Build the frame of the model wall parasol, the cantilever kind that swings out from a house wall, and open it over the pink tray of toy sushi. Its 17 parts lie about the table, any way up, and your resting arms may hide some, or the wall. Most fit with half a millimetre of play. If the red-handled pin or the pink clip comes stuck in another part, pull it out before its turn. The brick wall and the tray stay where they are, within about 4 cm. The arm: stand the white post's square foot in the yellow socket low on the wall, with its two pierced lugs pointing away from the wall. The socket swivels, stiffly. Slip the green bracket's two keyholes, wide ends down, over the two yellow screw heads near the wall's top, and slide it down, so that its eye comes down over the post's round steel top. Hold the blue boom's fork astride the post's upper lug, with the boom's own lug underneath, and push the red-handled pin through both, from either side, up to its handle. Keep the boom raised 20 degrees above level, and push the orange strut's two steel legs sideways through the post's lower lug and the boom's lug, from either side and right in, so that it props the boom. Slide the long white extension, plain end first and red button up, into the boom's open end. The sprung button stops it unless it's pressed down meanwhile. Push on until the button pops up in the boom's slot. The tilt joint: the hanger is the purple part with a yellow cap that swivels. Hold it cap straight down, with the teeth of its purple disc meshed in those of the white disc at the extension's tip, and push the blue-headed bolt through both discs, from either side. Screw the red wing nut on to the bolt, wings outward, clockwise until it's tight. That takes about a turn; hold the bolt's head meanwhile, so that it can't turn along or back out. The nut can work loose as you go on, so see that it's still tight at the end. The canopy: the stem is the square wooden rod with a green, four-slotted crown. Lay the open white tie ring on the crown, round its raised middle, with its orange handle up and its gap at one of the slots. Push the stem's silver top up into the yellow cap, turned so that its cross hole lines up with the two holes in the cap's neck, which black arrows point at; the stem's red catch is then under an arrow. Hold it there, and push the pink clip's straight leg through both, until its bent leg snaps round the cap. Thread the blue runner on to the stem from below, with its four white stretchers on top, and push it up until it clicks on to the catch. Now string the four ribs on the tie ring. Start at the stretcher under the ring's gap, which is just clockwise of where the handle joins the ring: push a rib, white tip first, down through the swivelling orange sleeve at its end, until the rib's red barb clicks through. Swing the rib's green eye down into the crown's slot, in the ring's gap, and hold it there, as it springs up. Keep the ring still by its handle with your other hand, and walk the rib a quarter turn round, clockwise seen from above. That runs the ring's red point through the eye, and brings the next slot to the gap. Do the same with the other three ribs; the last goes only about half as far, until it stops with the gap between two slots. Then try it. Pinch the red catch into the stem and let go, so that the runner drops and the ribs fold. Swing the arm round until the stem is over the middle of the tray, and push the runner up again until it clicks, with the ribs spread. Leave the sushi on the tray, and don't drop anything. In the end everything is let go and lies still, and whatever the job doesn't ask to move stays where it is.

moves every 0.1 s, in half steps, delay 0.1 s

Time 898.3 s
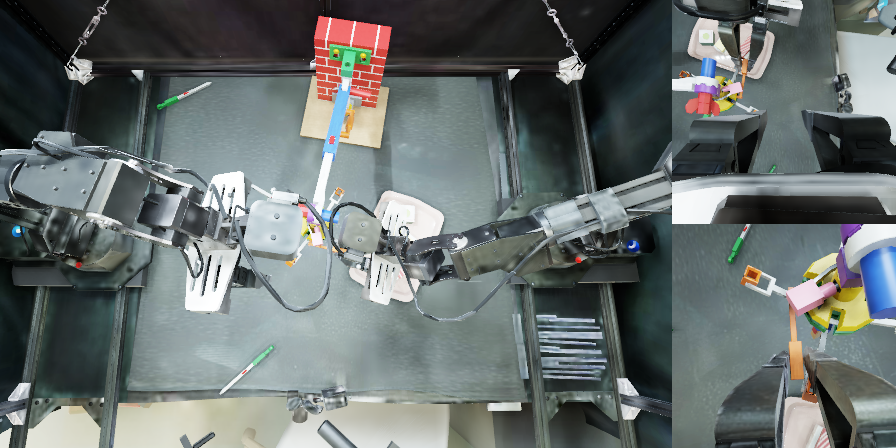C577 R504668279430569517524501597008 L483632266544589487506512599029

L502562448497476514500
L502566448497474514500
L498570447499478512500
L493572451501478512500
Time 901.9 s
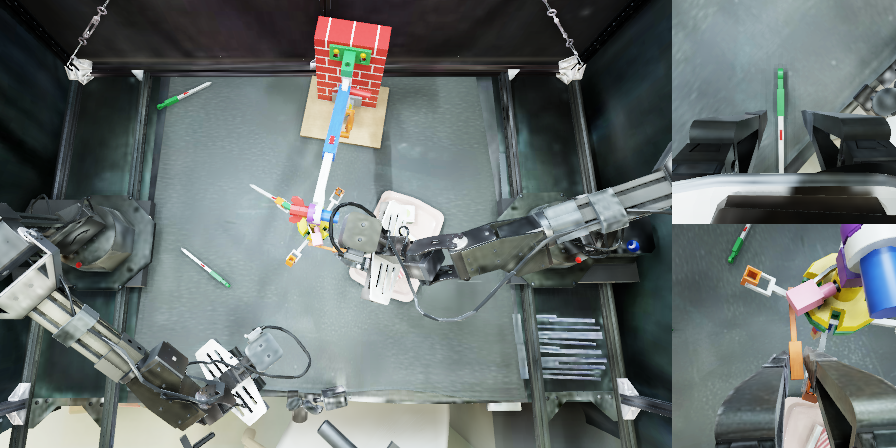C577 R504668279430569517524501597008 L463707231522596518435501576029

L501508512
L501504510
L501504512
L501504512
L501502510
L501504512
L501502510
L501502510
L499504510
L501504510
L501502510
L501502510
L501502510
L501504512
L501502510
L501502510
L501502510
L501502510
L501502510
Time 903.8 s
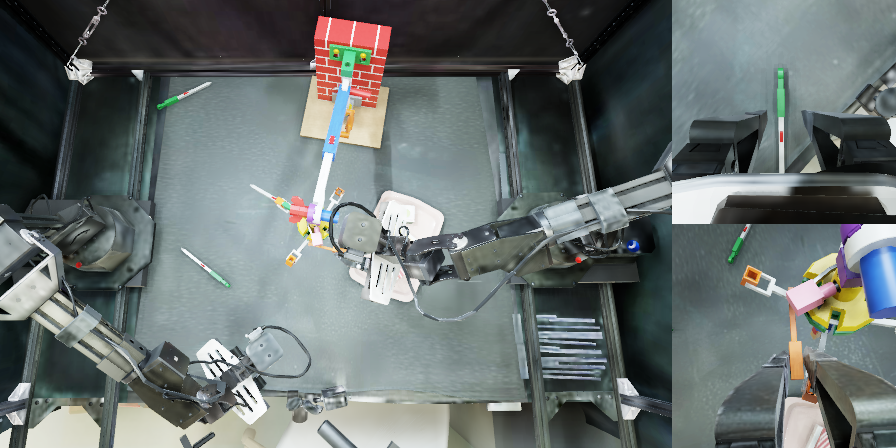C577 R504668279430569517524501597008 L463708231522596518435501576029

L501502508
L502500504
L502500504
hold
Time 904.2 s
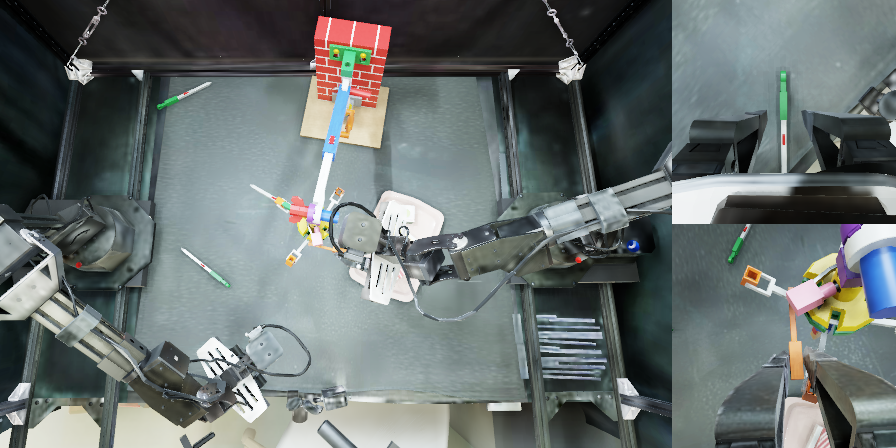C577 R504668279430569517524501597008 L463709232522596519435500576029

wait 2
L500506504500498500500
L502512502
L502516504
L502518504502498502500
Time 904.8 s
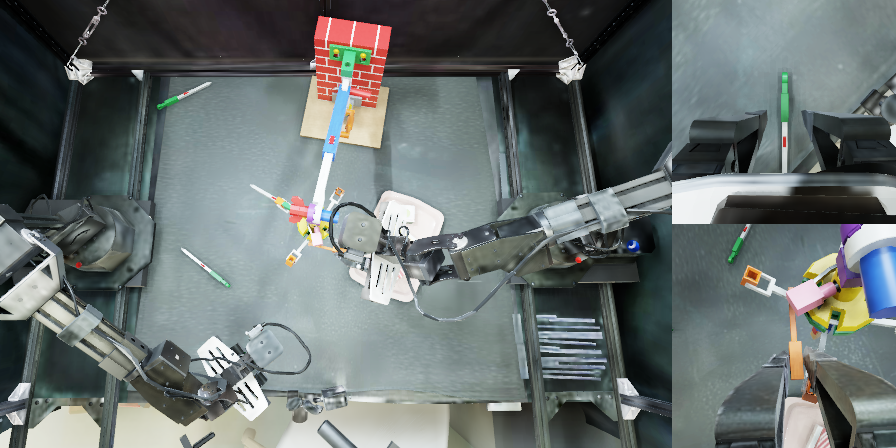C577 R504668279430569517524501597008 L463710233522596519434500575029

L504516502
L504516502
L506514501498498498500
L504516500
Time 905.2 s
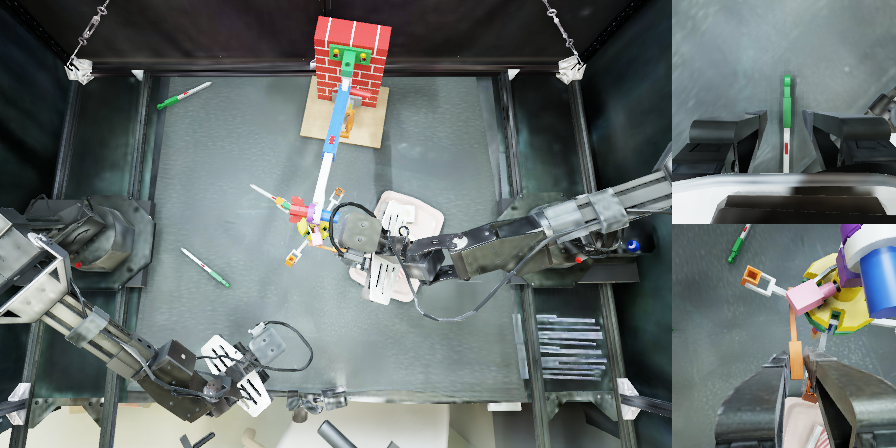C577 R504668279430569517524501597008 L464713233521596520433500574029

L504516502
L502518502
L500520502
L500516502
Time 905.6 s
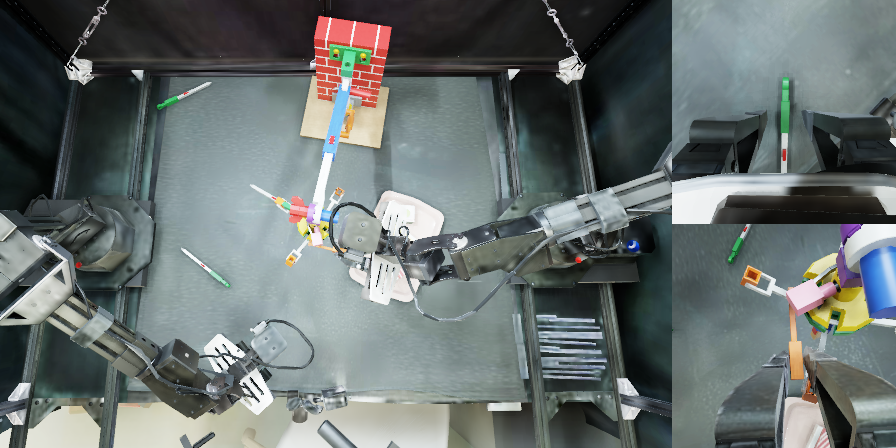C577 R504668279430569517524501597008 L464715234522596519433501574029

L500516500
L500516500
L500516500
L500518502
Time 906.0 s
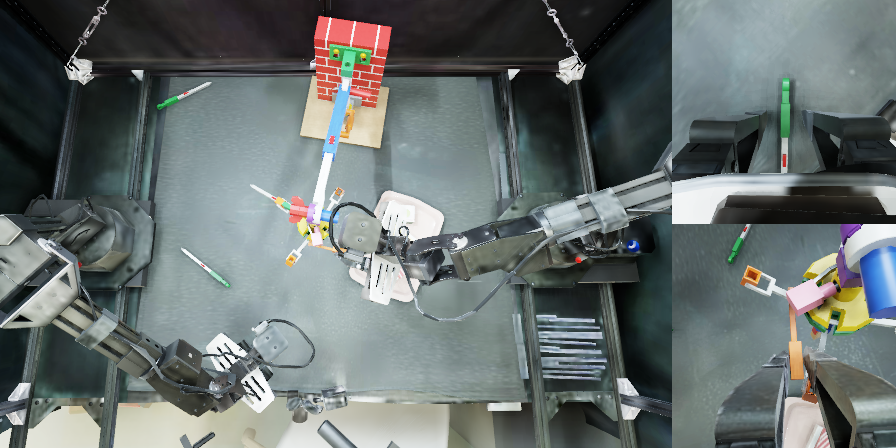C577 R504668279430569517524501597008 L464718234522596519433501574029

L500518502
L500514502
L500510500
L500504500
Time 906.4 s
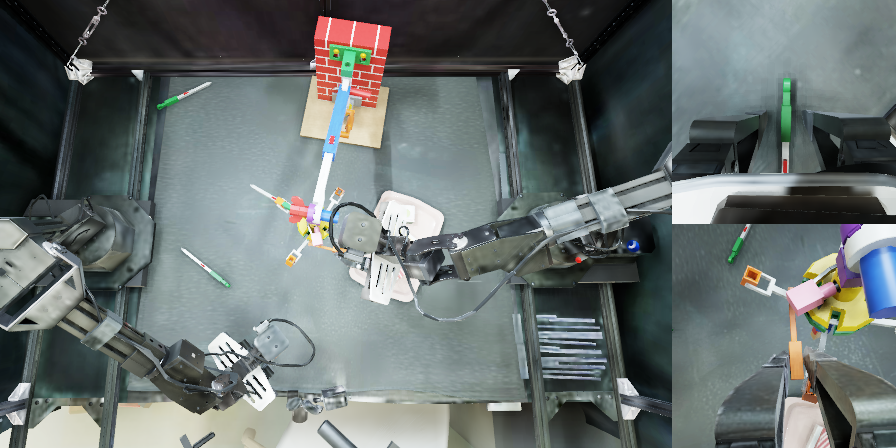C577 R504668279430569517524501597008 L465720234522596519433501574029

L500504500502500502471
L498504500502500502471
L498504500500498502484
L498504498500498500493
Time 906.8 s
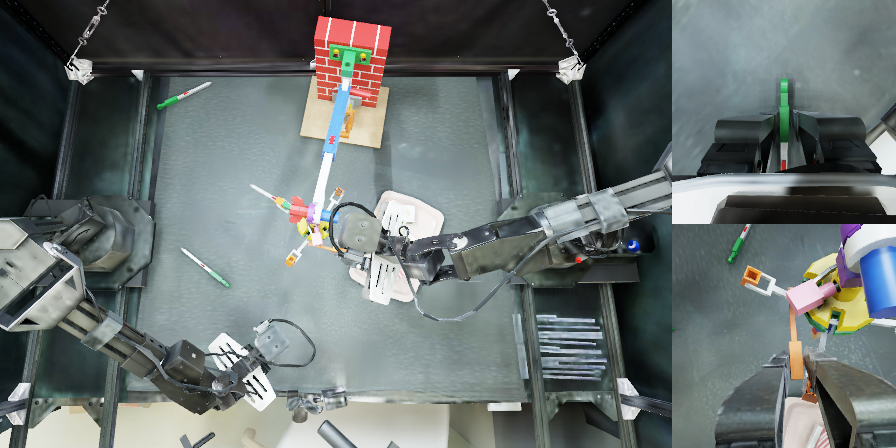C577 R504668279430569517524501597007 L465720234522596519433501574007

L498506500500500502493
L498504500500500502493
L498506500
L500500500500500500493
L500500500
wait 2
L502478500
L502456502
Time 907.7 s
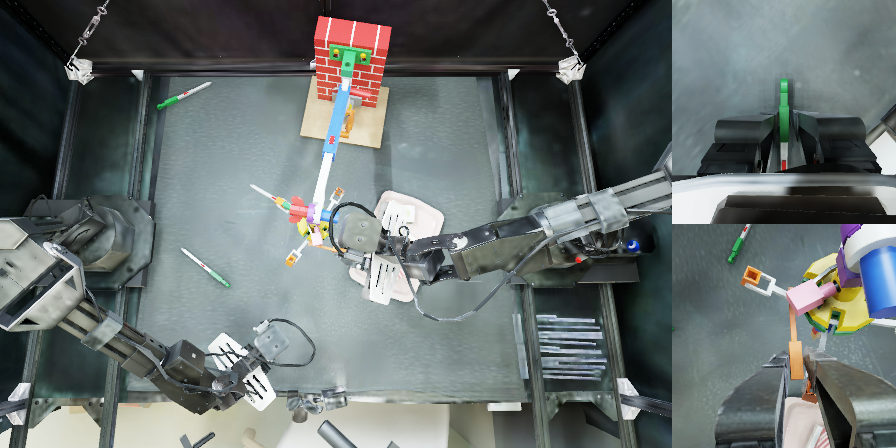C577 R504668279430569517524501597007 L465720234522596520432500574007

L509424509502500496493
L519396508503500492493
L541388531512502485493
L557390552520502478493
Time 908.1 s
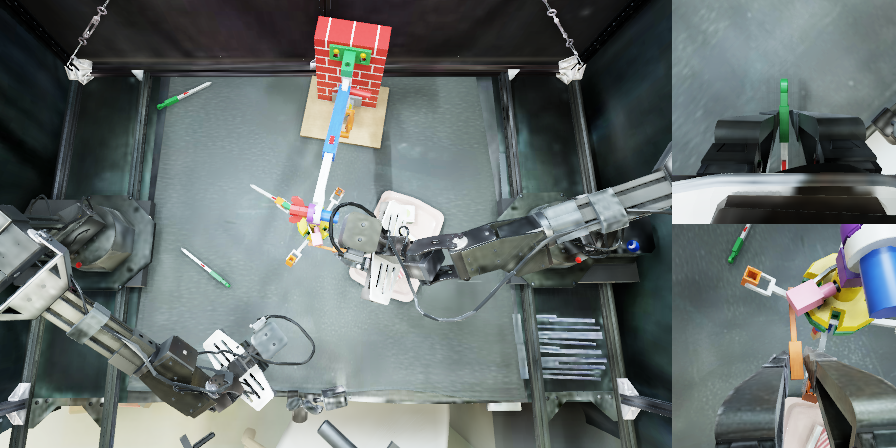C577 R504668279430569517524501597007 L466707238523594525432498574007

L565394569527500475493
L567394573529500473493
L564392575529500471493
L560390575531498471493
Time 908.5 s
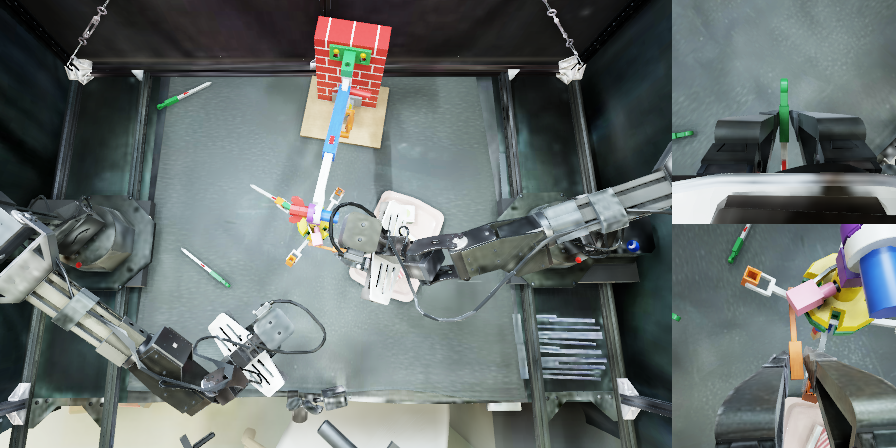C577 R504668279430569517524501597007 L476692252535584541431494572007

L556386576531496469493
L550384576529494471493
L544380577529492469493
L540380581529488469493
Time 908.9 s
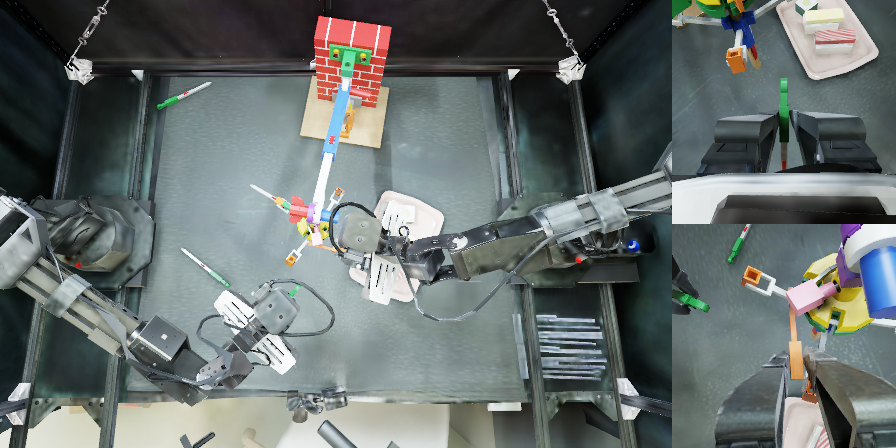C577 R504668279430569517524501597007 L484675266545568558427491568007

L532378578532488467493
L526378577532486467493
L518380572530484467493
L514382572530484465493
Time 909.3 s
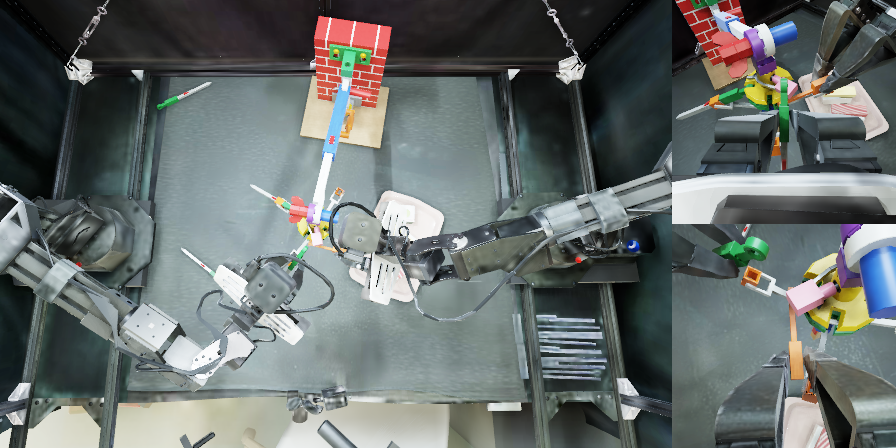C577 R504668279430569517524501597007 L489657280550547573421490560007

L509392567530484465493
L503404563530484465493
L503428551528488467493
L504446539527494471493
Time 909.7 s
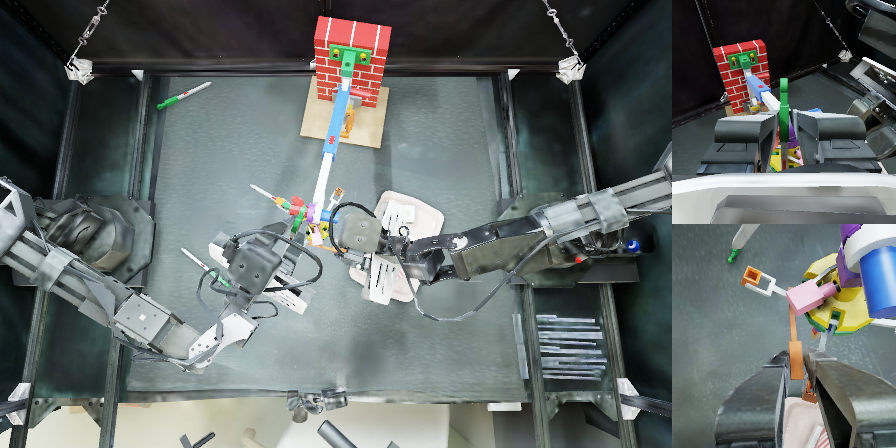C577 R504668279430569517524501597007 L490642291549523584414497551007

L505474513518500482493
L504492496509504491493
L503504488504506496493
L506508485502506498493
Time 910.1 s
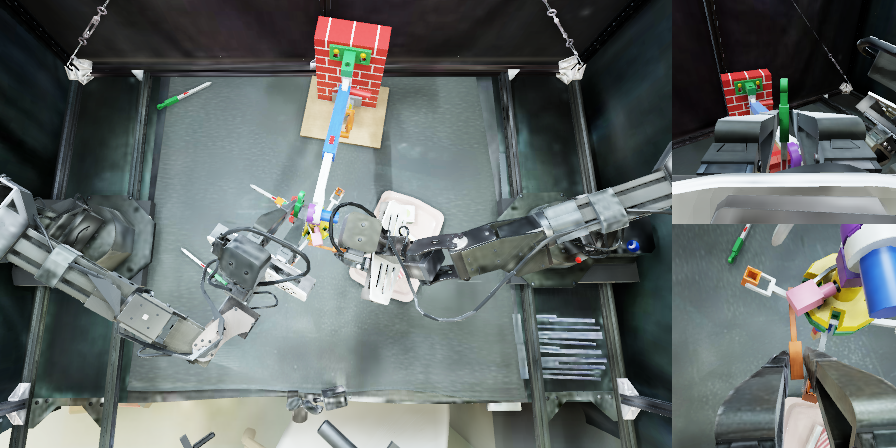C577 R504668279430569517524501597007 L490640293550513585414500551007

L506510485502506500493
L506512479502506500493
L506512479502506500493
L504508480502506500493
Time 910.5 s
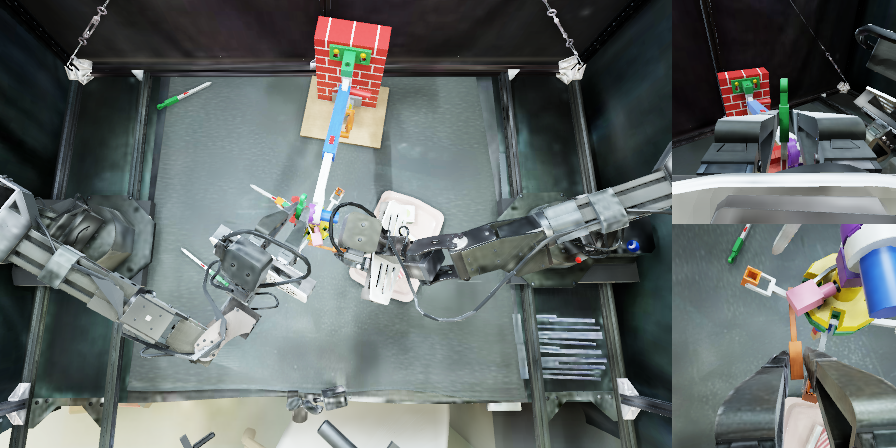C577 R504668279430569517524501597007 L491642292551513585414500552007

L502502484502506498493
L503500486
L501498486
L501498486
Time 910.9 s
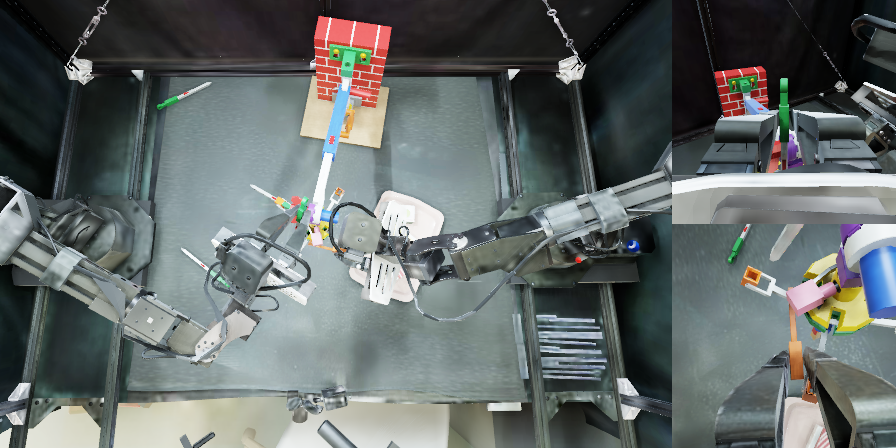C577 R504668279430569517524501597007 L491642292552513584415500553007

L501496486
L501498486
L501498486
L501498486
L501498486
L501498488
L500498496
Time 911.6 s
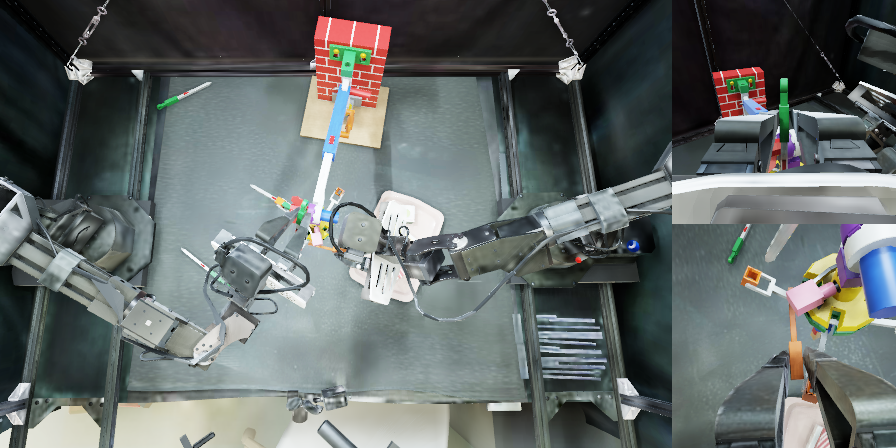C577 R504668279430569517524501597007 L491642290554512584416500554007

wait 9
L498506498
L497510494
L496510496
L495512491
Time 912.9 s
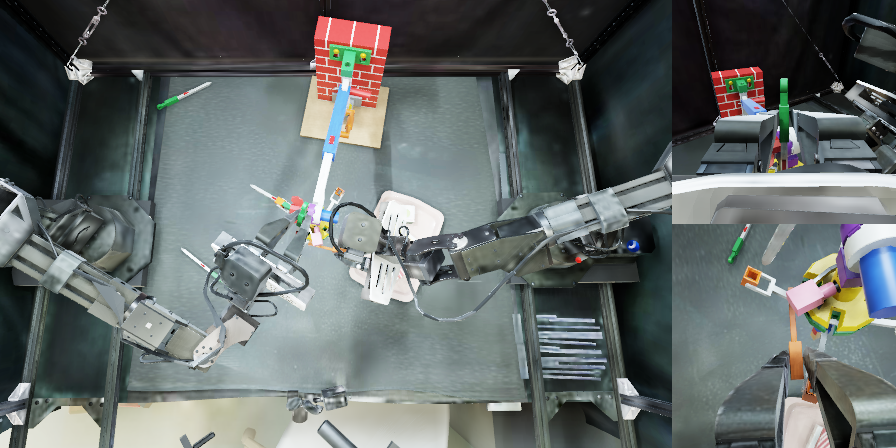C577 R504668279430569517524501597007 L491643290554512584416501554007

L493516491500502502493
L495512493
L495514493
L495516493
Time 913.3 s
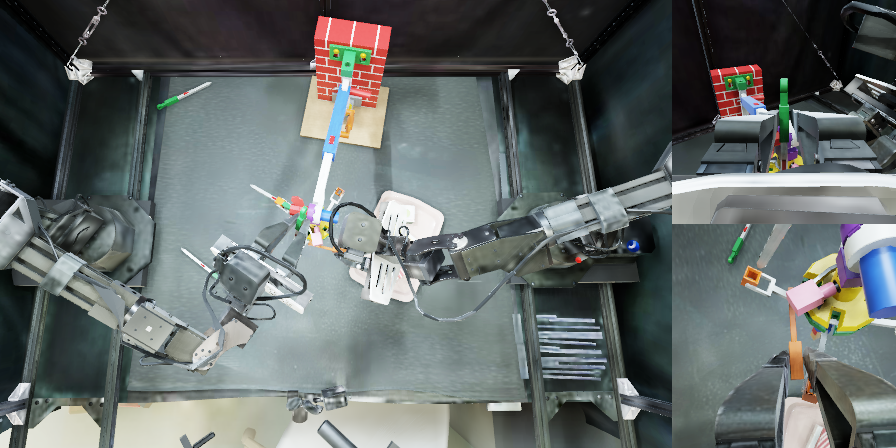C577 R504668279430569517524501597007 L491644289554512583416500555007

L495514491
L494508495
L496506498
L496504498500502500493
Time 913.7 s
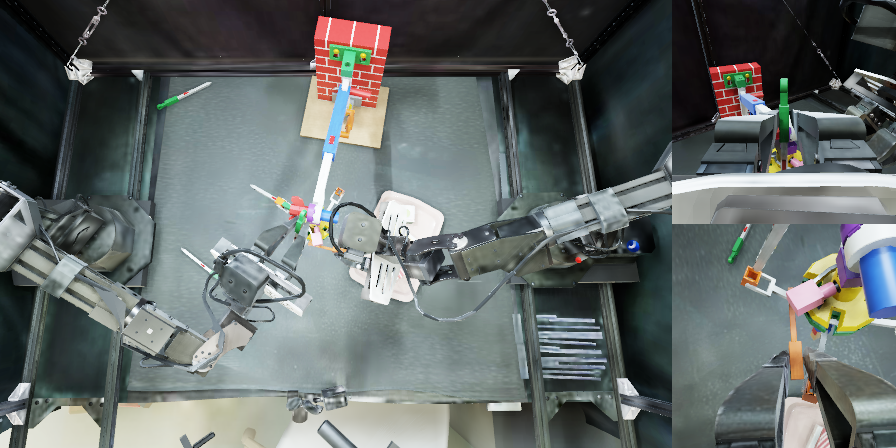C577 R504668279430569517524501597007 L491645288555512583416500555007

hold
hold
hold
hold
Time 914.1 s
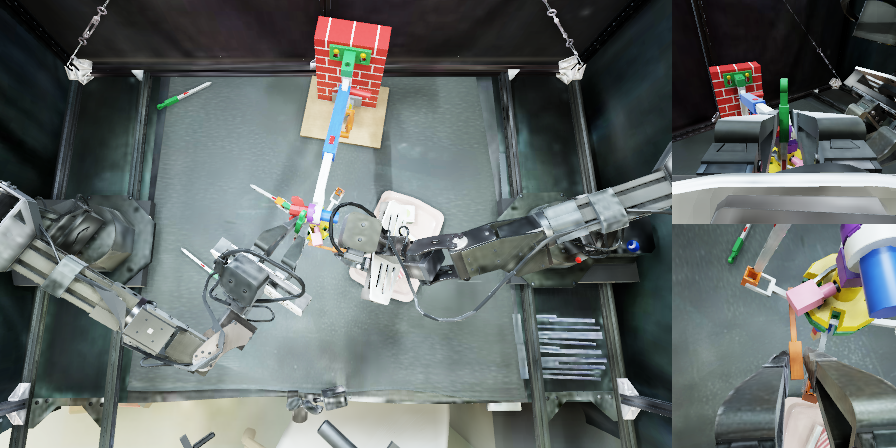C577 R504668279430569517524501597007 L490646288555512583417500555007

hold
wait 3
L498500502
L498504500
L498506500
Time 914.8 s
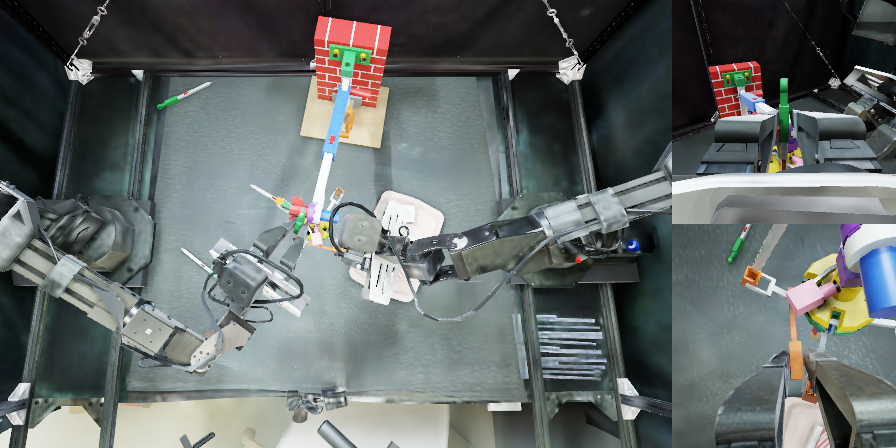C577 R504668279430569517524501597007 L490646288555512583417500556007

L498508498
L498510496
L498512496
L498512496
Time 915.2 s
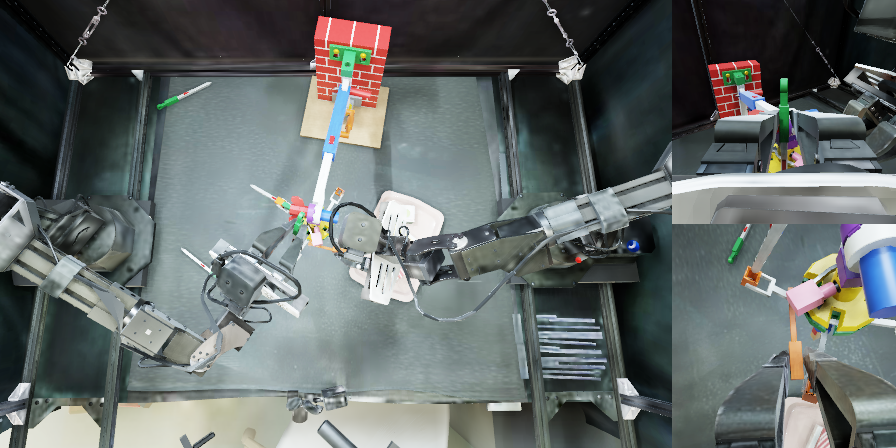C577 R504668279430569517524501597007 L490647288556512582417501556007

L498514498
L496516498
L496520496
L498520496
